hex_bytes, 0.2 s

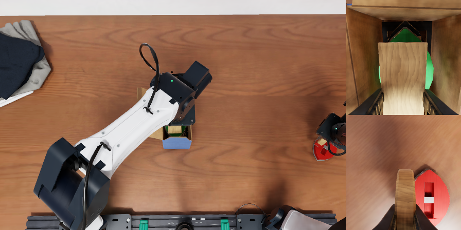R 463 701 203, 27 91 32, 78 -1 -62, 16. L 6 680 240, -1 99 17, 100 0 2, 37. Camera 795, 0 94 34, 100 0 0

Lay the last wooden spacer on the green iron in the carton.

800800800800800800FFF7F28028747F87FA800AD6
